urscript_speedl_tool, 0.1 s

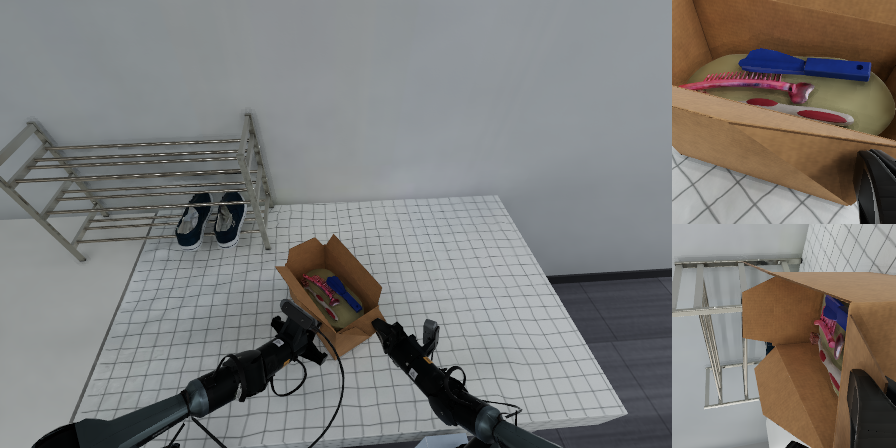R 107 738 346, -54 22 81, 15 97 -17, 3. L -39 729 334, 50 57 65, 79 0 -61, 0. Camera 926, 1 74 67, 100 -1 0

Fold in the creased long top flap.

speedl(in_tool([0.000, 0.000, 0.000, 0.00, 0.00, 0.00]), a=5) # right
rq_move(255) # right
speedl(in_tool([0.136, -0.147, -0.092, 0.24, -0.33, -0.05]), a=5) # left
rq_move(255) # left
